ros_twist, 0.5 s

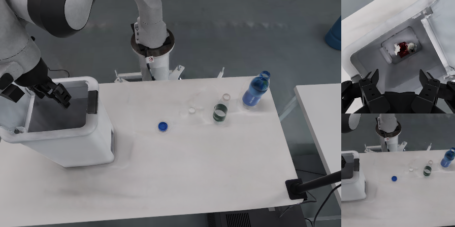R 502 -410 374, 0 0 -100, -69 -72 0, 72. Camera 898 -223 881, -44 16 -88, 33 94 1

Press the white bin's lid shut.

twist: {linear: {x: -0.001, y: 0.000, z: -0.001}, angular: {x: 0.00, y: 0.00, z: 0.00}}
gripper: {position: 0.072}
